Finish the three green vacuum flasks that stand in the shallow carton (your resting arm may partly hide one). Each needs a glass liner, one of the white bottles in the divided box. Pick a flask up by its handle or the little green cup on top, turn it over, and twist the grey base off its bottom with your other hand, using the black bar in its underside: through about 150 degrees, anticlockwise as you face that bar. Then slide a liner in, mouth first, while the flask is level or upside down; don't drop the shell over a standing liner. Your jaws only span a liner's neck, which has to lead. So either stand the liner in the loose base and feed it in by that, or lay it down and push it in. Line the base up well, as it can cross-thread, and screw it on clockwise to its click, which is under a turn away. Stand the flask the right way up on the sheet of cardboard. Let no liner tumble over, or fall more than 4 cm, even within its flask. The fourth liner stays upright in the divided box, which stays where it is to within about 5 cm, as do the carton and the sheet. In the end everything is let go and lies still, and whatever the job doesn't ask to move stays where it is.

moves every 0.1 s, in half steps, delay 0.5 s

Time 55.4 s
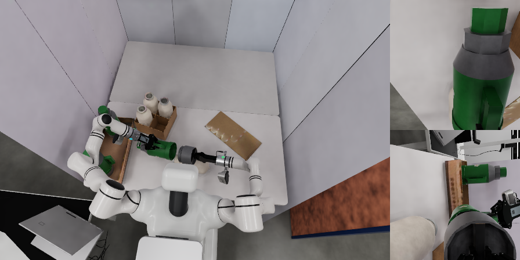C563 R505794362408529527473404511013e576754290 L459791375568573494524485596016e394730328

R547500489499500492490 L502524496501500506490
R561500484497500490490 L504532496503500508490
R577502482497502488490 L505538493501500508490
R575510482497502486490 L505532493501500506490
R575518482496500484490 L504526496501500506490
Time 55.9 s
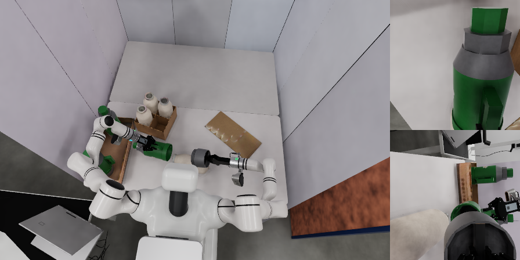C563 R521793358411537526465407513013e586749286 L454798376561579496525485596016e393730328

R567518485497500486490 L504520496
R559532488494500484490 L504522496500502504490
R553542489496500482490 L506526495501500506490
R533528493497500488490 L504520496
R516532498497500490490 L504510498
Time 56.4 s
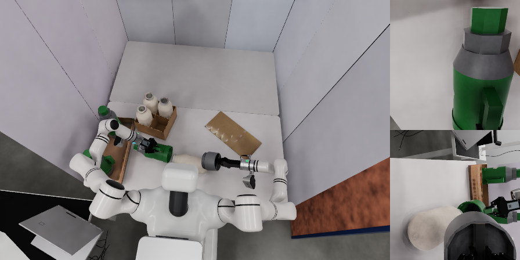C563 R537794353415546525457411515013e593744284 L456805375556583498526485595016e395733327

R510542501497500490490 L500510498
R506540503499500490490 L500512496
R504532504499500494490 L500510496500502502490
R502518502e489510507 L498508498
R500516502500500496490 L498506498
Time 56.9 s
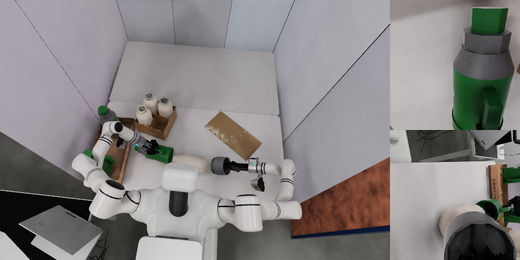C563 R549802350420556523447417518013e596741284 L457810375553585499526485595016e396734326

R494516503 L496506498
R496516504500500496490 L496506498e504508496
R498514504 L496506498e504508496
R498512504 L496506498
R498512502500500498490 L496506496
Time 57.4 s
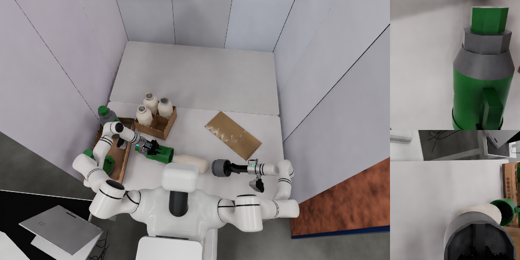C563 R551810350424561522442421519013e594742286 L458811375554584499527485595016e397735326

R498514502 L496504496
R498508504 L496504496
R500504504 L496504496
L496504496
L496504496
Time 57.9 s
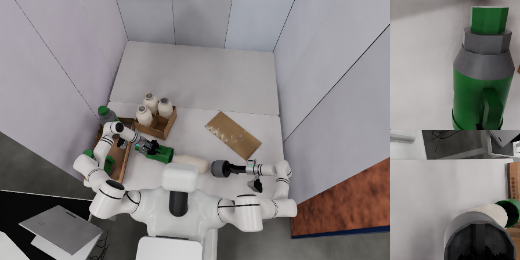C563 R550813350425562522441422520013e593744286 L458811375553585499527485595016e397736326

L496504496
L496504496
L498504496
L498504496
L496504496
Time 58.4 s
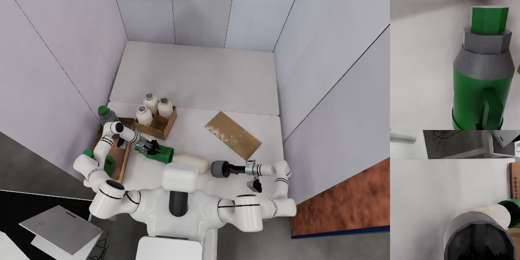C563 R550815350425563522440422520013e592744287 L458811375553585499527484595016e397736326

L496504496
R498500500 L498502496
R496500500 L500500496
R490500503 L509498493
R486500503 L521494492
R481500506 L539494488
R479500506 L549496489
R478500504 L544498494
R482500502 L530500497
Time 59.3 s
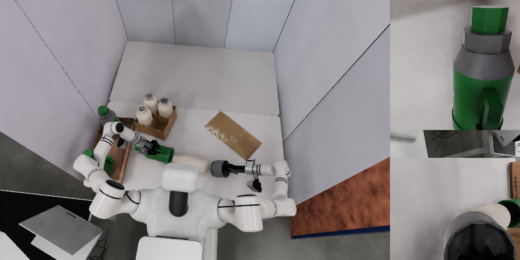C563 R549815351425563522440422520013e592744287 L458811375553585499527485595016e397736326

R480500504 L518502498
R476500504 L510504499
R469500507 L504504500
R463500510
R453500513 L502502498
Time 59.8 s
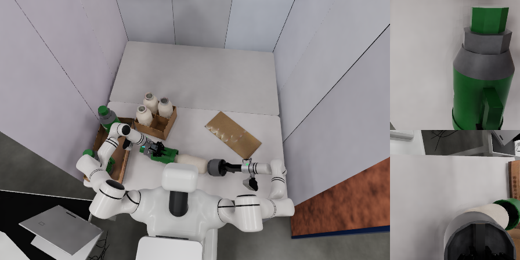C563 R545815352425563522440422520013e591745287 L465811372552585498527486595016e399737326

R447500513 L504502498
R439498516 L506500497502500504490
R438498518 L506500497
R434494521 L504500498502502504490
R434494521 L504500498500500504490
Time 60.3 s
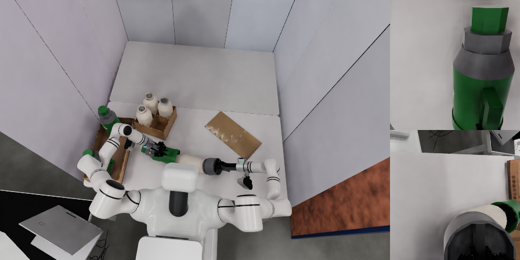C563 R537815354426563522440423520013e588747287 L467811372553585498527485595016e400738326

R436492521 L504500500500500504490
R438488518 L504500500
R447482517 L502500498500502504490
R453478515
R455476513
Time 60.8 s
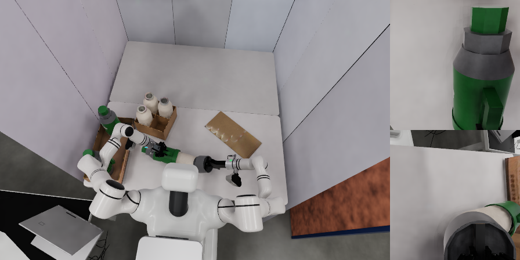C563 R523816358426564522440423521013e584750289 L468810372551586500527484595016e400738327

R455476513
R465480510
R473484507
R486488501 L498492498500500498490
R496490498503500506490 L496484498497500494490
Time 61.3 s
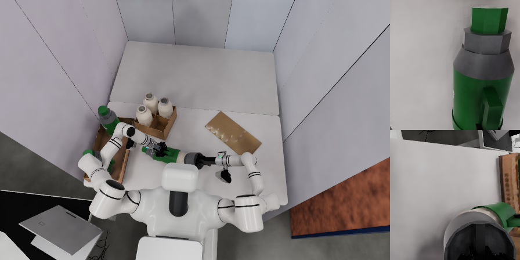C563 R511813362426564522440423521013e579752292 L469810372549587500527485595016e400738327

R504490496503500512490 L494470501497500490490
R510490495504504516490 L495460507497500486490
R508480495502504518490 L493456507496500484490
R504472496502502518490 L491456507496498484490
R498466500504502516490 L491456507497498486490
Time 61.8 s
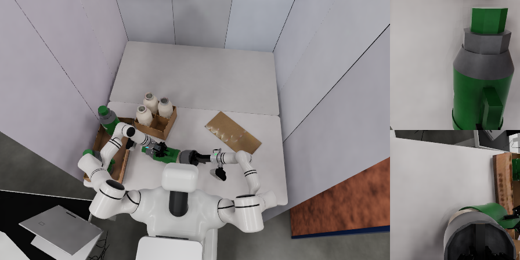C563 R504809364425563522440422519013e577753294 L468810372549587499528485595016e400737327

R494466501504502516490 L491458507497500486490
R484466504504500518490 L493456507496500484490
R479468506502502518490 L495454507496498484490
R475470507504502518490 L498458504497500486490
R473472507506500519490 L497464506497500488490
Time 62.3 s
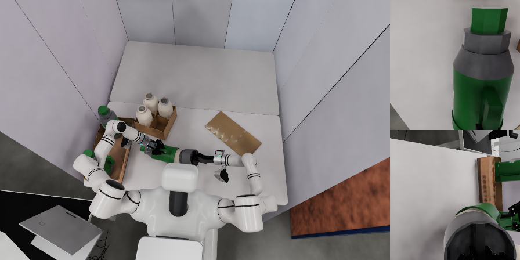C563 R505804363418551525451414516013e577754291 L465802372558581496527485595016e397735327

R471488507504500520490 L501472506499500492490
R471500509504500520490 L503478506499500494490
R480502504501500514490e493500513 L506484503
R480498504499500506490e503496508 L506486503
R485498510 L508488503
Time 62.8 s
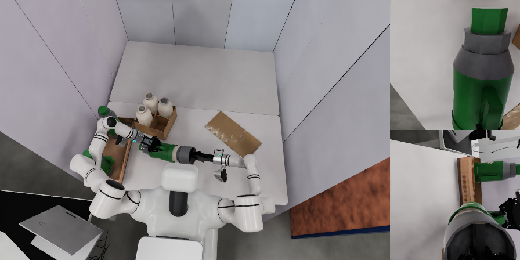C563 R501797364412538527464407512013e575755290 L462794373567574494525486596016e395733327

R485498510 L506488503
R484498506 L506488501
R486498503 L506490501
R488500503 L504492502
R488500503 L502496502
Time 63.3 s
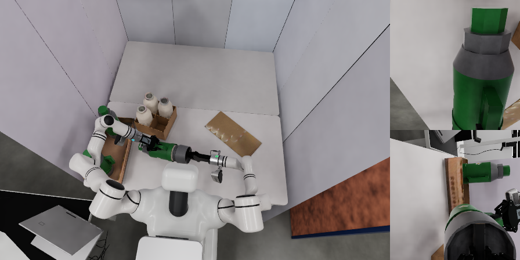C563 R495797365408528528474404510013e572756293 L462792373568573493524487596016e395732328

R486502503e507496505 L502496502
R492502503e511496505
L508496499
L508494499
L508496499
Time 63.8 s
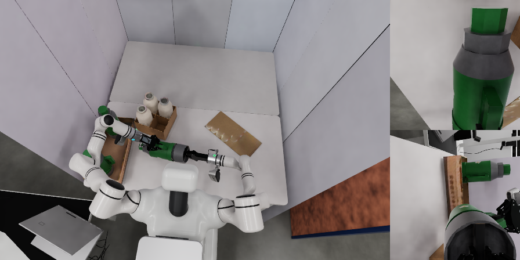C563 R492797367408528528474404510013e570756294 L462791373569572493524486596016e395732328

L508496499
L506496499
L506496497
L506496497
R498500500502500504490 L506496499
R498502500503500508490 L506496499
R496502500458512518490 L506498497
R496500500416522529490 L504498498
R496498500408524529490 L504498500
R498498500410524529490 L504500500
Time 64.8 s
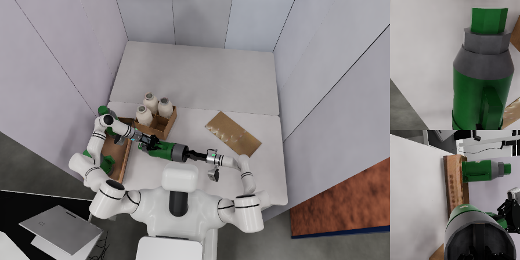C563 R491798367408527528475404510013e571755295 L462791374568573493524486596016e395731328

R498498500410524527490
R498498500408524529490
R500498502410524529490
R498496502408524529490
R498496502408524529490 L500500500
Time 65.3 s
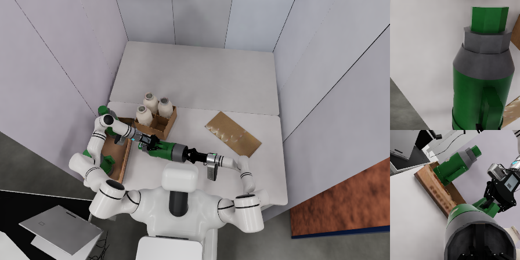C563 R491799367407525528496419558013e571755296 L462790373569572493524486596016e395731328

R498496502410524529490
R500496502410524529490
R500496502410524529490 L500502500
R500496504408524527490
R498496504408524527490
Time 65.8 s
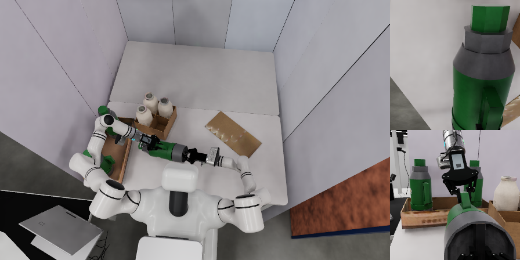C563 R490799367407525528528497596013e572754297 L463790373569572493524486596016e395732328

R500496504410524529490
R500496504410526529490
R500496504451514517490
R500494504492502505490
R501494506
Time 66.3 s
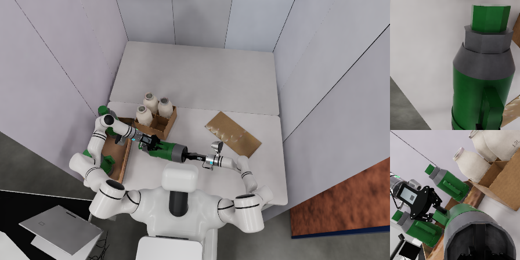C563 R490799367407525528535583542013e575753298 L463790373569572493524486596016e395732328

R500494504
R500494504
R500494504
R500494504
R500494504
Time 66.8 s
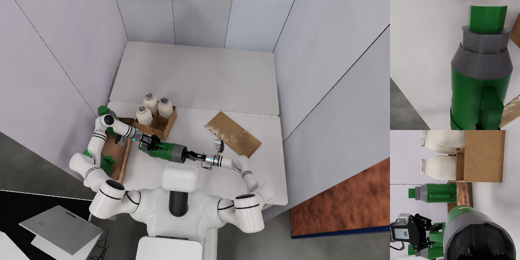C563 R490799367407525527524597494013e576752299 L463790373569572493524486596017e395732328

R500494504500502502518
R500494504500502502518
R500496504500502502514
hold
hold
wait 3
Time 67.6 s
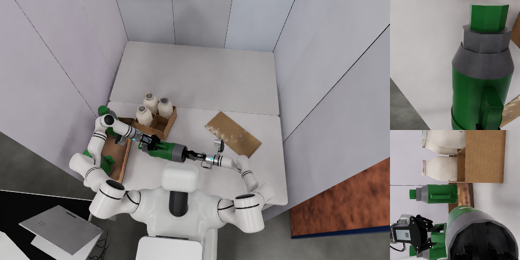C563 R490799368407524528523597494028e576752299 L463790373569572493524486596016e395732328

hold
R516496494
R533492489
R557488486502500498500
R571484485
R549492489
R530496497505498493500 L502498500506506503490
R522488502511496491500 L504494500511512507490
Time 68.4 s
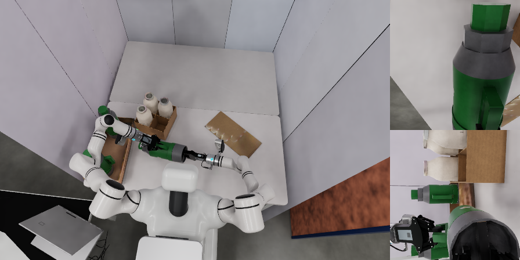C563 R491798367407523528522597494030e577752298 L463790373569572493524486596016e395732328

R525488506513498487500 L508488499519520510490
R521490510515498486500 L510486499523524514490
R519492510515498486533 L512484499526526516490
R519492510515498486533 L512484501526528516490
R519490510515498488522 L517484504526528516490
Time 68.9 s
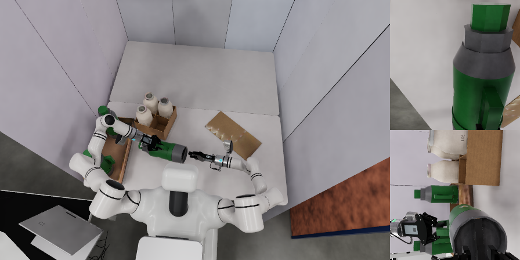C563 R501795365407524528524597496030e583749295 L463790373568573493526485595016e395732328

R519490510513498489505 L521484506526528516490
R517490510513498487500 L525486510523528514490
R517490510515498486500 L527488513523528514490
R519492510515498486500 L536490518525530514490
R519492510515498486500 L544490520525530512490
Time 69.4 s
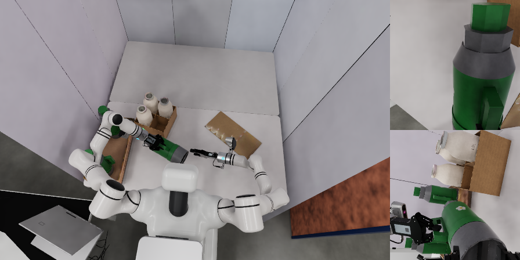C563 R505790367409529530534594510059e588746293 L467787372557582494551471581016e396728331

R519490510515498488500 L551494529523530512490
R517490510513498489500 L558496536523530512490
R517492508513498487500 L563500546525528510490
R517490508513498487500 L565502548523530508490
R513494507509498491500 L543502532515518507490
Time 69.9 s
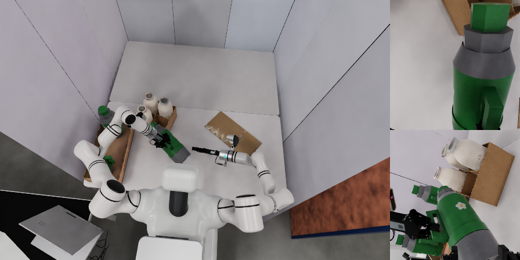C563 R509787370412534532542588522062e592743293 L474784374545589499573464558016e402723339

R513496507507498493500e500500498 L544502534515516507490
R513494507509498491500e502500496 L549510543517522508490
R506496503507498493500 L548506541517518504490
R508496503509498493500 L550506539517518504490
R513494509511498491500 L549514545519522508490
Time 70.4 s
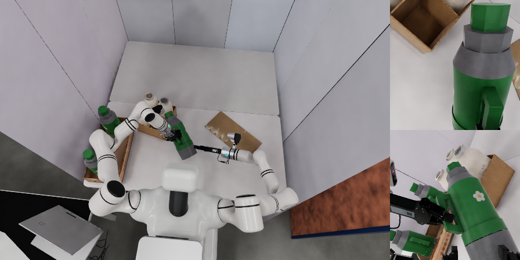C563 R512784372414538534549581533062e595740292 L487785383537593505588464530016e416719347

R513496507509500491500 L546508542517518506490
R513496507509500491500 L548508539517520506490
R513492507511498489500 L549516547519524510490
R511494507507498491500 L540510536515516507490
R511494507509498491500 L539510530517518506490
